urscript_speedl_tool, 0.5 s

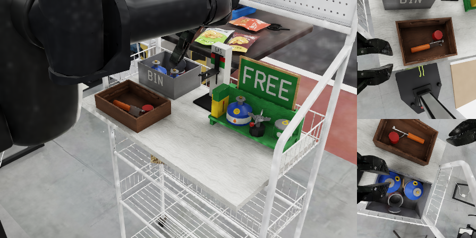R -13 560 1120, -34 92 19, 43 -3 90, 19. L -272 583 1079, 21 94 -25, -81 2 -59, 25. Camera 720, 0 57 82, 100 0 0

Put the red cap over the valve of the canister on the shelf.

speedl(in_tool([0.018, -0.120, 0.001, 0.11, -0.31, -0.33]), a=5) # right
rq_move(122) # right
speedl(in_tool([-0.068, 0.034, 0.012, 0.00, 0.00, 0.01]), a=5) # left
rq_move(187) # left
